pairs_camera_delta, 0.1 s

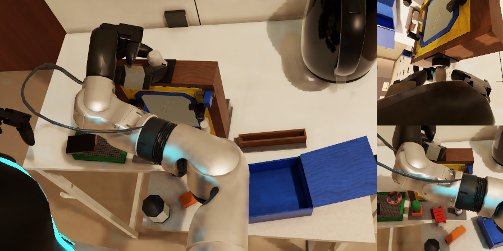R -56 -107 622, 81 -6 58, -46 -68 57, 42, tips -31 57 128, -29 108 123, -56 44 54. L -301 45 672, 46 60 65, 57 -76 30, 31, tips 7 67 131, 4 106 135, 43 41 59. Camera 708, -20 -47 -86

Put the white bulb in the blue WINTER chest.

R: position x=+3 y=+2 z=+5 rotation rx=-0.5 ry=-0.2 rz=-0.1 grip=-4 thumb thumb_x=+0 thumb_y=-1 thumb_z=+0 index index_x=+0 index_y=+0 index_z=+0 middle middle_x=+0 middle_y=+0 middle_z=+0 | L: position x=+0 y=+0 z=+0 grip=-3 thumb thumb_x=+0 thumb_y=+0 thumb_z=+0 index index_x=+0 index_y=+0 index_z=+0
